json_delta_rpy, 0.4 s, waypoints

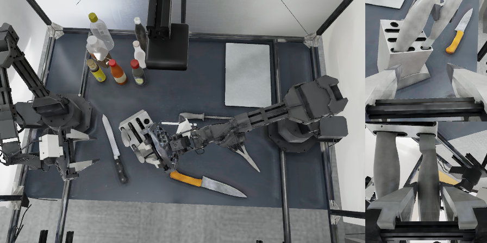R -165 107 257, -16 80 -58, -73 -49 -48, 31. L -162 247 277, 23 -83 -50, -97 -26 -2, 61. Camera -267 -27 1037, 26 1 -96, 5 -100 0

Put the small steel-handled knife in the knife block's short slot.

{"right": {"position": {"x": 7.3, "y": 6.3, "z": -23.5}, "rotation": {"roll": -1.0, "pitch": -0.2, "yaw": -0.2}, "grip": 0.00}, "left": {"position": {"x": -0.1, "y": 0.0, "z": -0.1}, "rotation": {"roll": 0.0, "pitch": 0.1, "yaw": 0.0}, "grip": 1.00}}
